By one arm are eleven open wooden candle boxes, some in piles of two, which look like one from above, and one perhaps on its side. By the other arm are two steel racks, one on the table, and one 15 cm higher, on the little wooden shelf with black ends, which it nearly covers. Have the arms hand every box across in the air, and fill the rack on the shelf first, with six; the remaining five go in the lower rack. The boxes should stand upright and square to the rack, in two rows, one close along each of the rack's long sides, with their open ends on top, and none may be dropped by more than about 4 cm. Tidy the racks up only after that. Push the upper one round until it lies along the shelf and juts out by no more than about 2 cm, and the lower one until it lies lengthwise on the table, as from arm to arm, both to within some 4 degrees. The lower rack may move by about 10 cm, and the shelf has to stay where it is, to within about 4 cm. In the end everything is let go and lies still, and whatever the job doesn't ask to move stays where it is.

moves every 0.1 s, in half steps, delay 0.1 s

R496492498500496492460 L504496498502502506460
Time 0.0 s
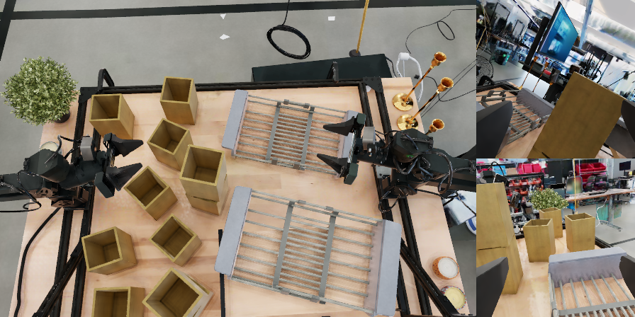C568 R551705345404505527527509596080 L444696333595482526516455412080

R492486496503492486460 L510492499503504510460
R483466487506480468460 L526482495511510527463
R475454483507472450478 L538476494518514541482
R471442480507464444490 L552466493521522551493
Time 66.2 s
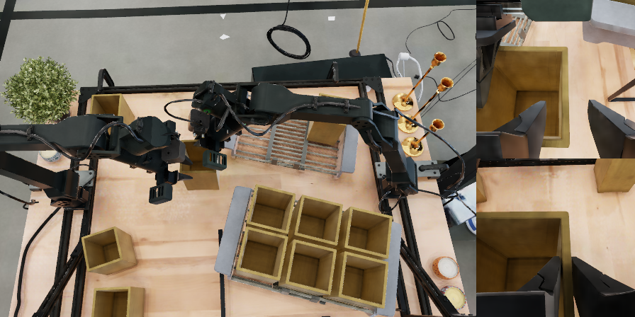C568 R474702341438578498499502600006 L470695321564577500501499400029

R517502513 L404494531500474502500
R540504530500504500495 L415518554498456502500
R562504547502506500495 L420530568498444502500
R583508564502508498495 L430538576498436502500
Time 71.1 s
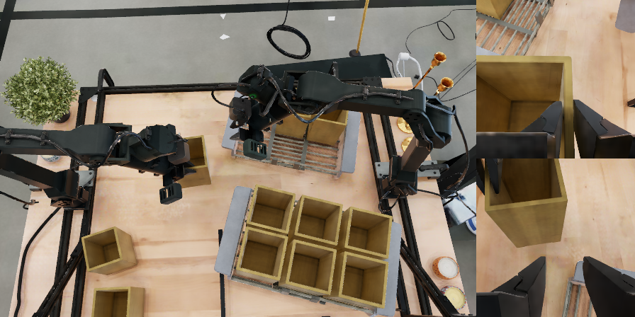C568 R494697345437578498499501600026 L475707324563577506510499401006

R484498491 L517496485500514498495
R494502498 L506496494
hold
hold
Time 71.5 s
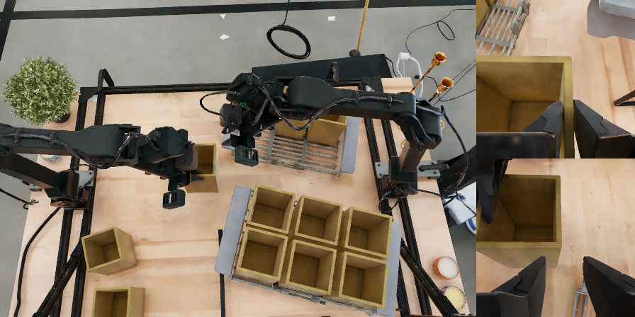C568 R491697342437578498498500600026 L478707321564577499501499400006

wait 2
R488504499
R476506499
R448516497498502500500
R426528496
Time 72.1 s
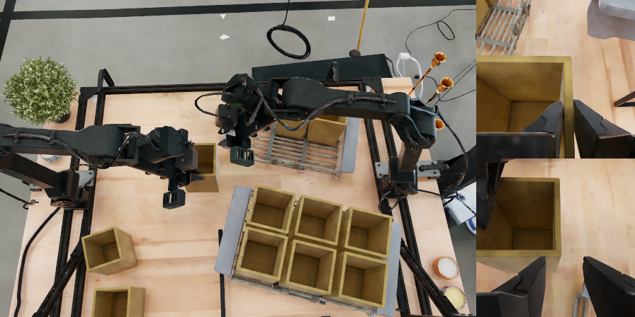C568 R487698342437578499498500600026 L478707321564577500501499400006

R430534496
R442534497
R464524500498500500494
R480516499498500500494
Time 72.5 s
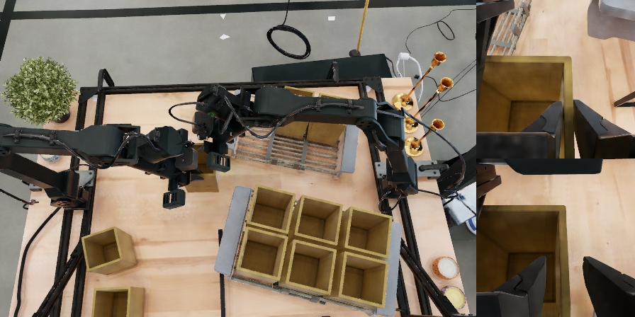C568 R475705341438578498499501600025 L478706321564577500501499400006

R492506500500500500476
R496504500500500500480
R500500500500500502491
R500502500500500500495
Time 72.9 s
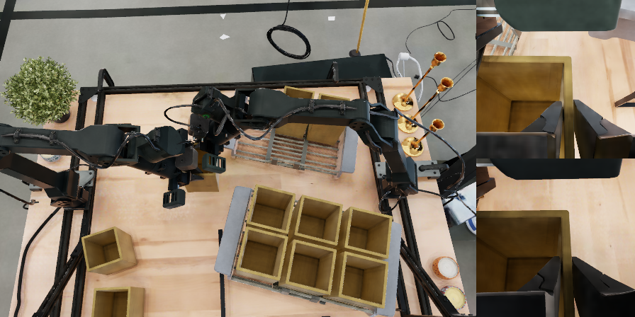C568 R473707341438578498499502600006 L478706321564577500501499400006

R500500502500500500495
R500498502500500500495
hold
hold
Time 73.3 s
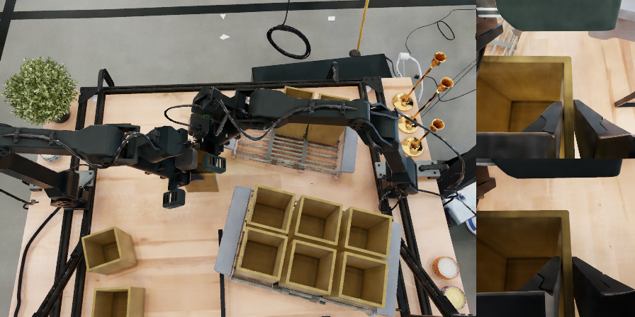C568 R473707341438578498499502600006 L478706321564577500501499400006

L498500500500500500525
L498498500500500500525
L488488499500500500519
R500496498 L476480501
R498496498 L444462501
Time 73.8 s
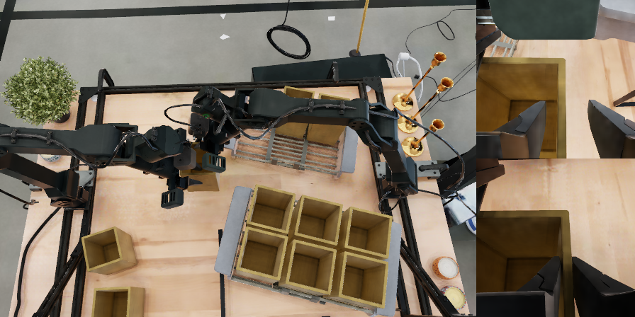C568 R473708342438579498499502600006 L477705321565576500501499400029

L418452500
R506496508 L411468483500510504500
R511494519502502500495 L418488468500520504500
R528492546502504500495 L430512428502546502500
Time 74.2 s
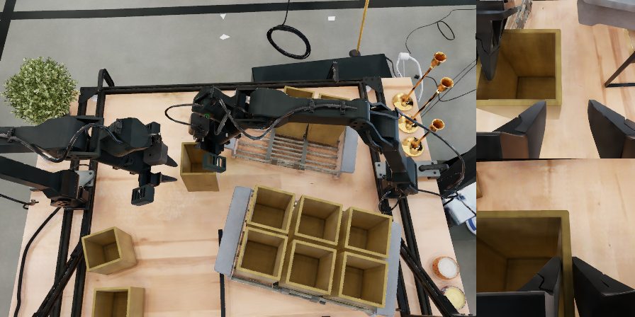C568 R474707342438579498499502600006 L462697319564577497497499400029

R543488566502506500495 L439526401502568502500
R561490589502508500495 L448536383502580502500
R571494600502510502495 L454536383500580502500
R579500602502510502495 L458538382500580502500
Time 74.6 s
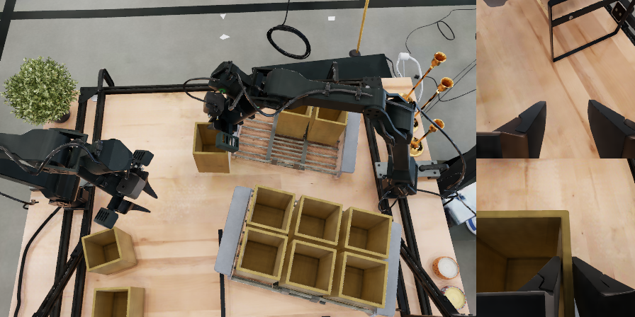C568 R484704357438578502504500600006 L450702299556577470452500412029

R581504600502512502495 L460538382500580502500
R585506597500512500495 L462540382500580500500
R587504595498514500495 L462540384500580500500
R586508587498514500495 L462538390498576500500
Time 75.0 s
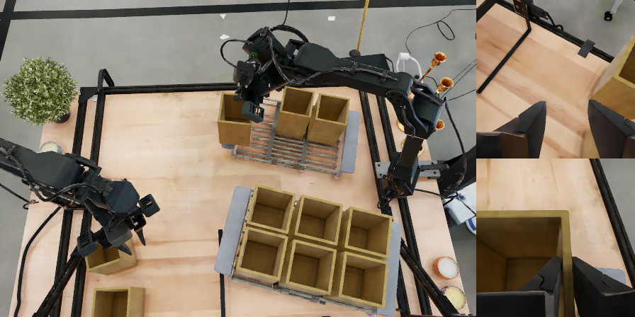C568 R500704377437577508513500599006 L443709276531577444413499451029

R582514578500514498495 L463536396498570500500
R557516553500510498495 L474526425500550498500
R538512534498506498495 L483516451500532498500
R515506513 L495508480500514500500
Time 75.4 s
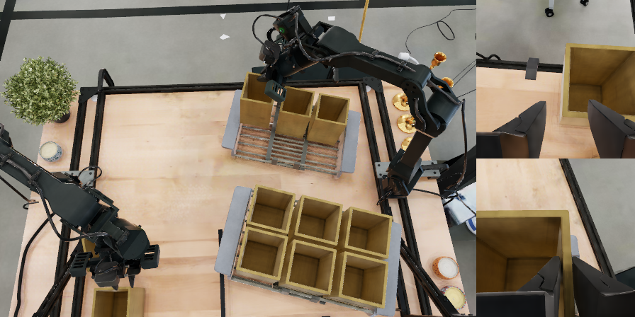C568 R514706391438578513521500598006 L436715257505577436400500492029

R504502502 L498504494
hold
hold
hold
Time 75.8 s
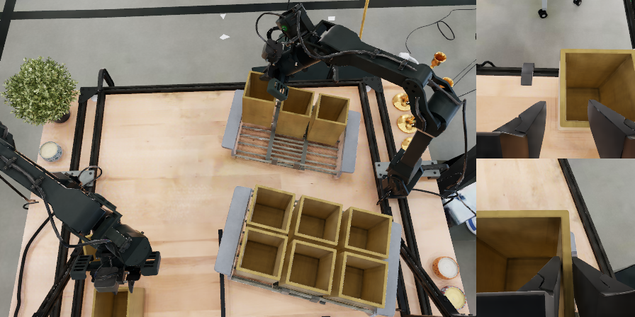C568 R515707392439578513522501598006 L436716256503577436400500495029

hold
R500518502 L498512494
R504532506 L501522486
R505556514 L503542472500502502500
R509572520502500498495 L506554460
R507562518 L504548462
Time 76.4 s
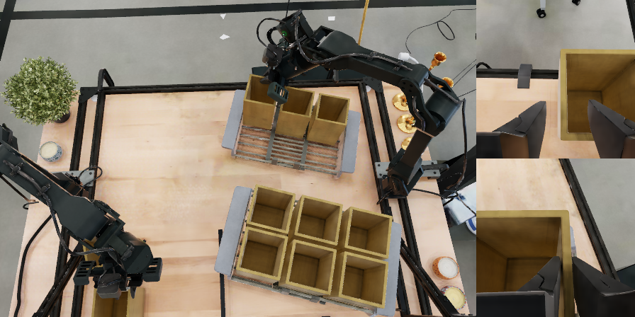C568 R516714394439578513522501598006 L436722252502576436400499497029

R505546514 L502536470
R502526508 L501522482500500502490
R500518504 L501514490500500502490
R502508502498500500521 L502508496500500500474
